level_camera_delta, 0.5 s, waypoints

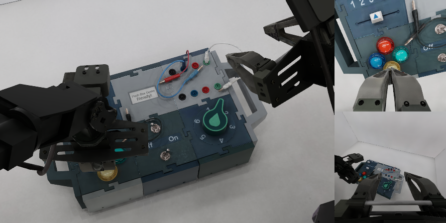R 121 462 342, -54 56 63, 77 2 64, 70. L -103 642 241, 0 100 2, 100 0 5, 0. Camera 750, 0 88 47, 100 0 0

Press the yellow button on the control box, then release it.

R500500500 L501510496498500501500
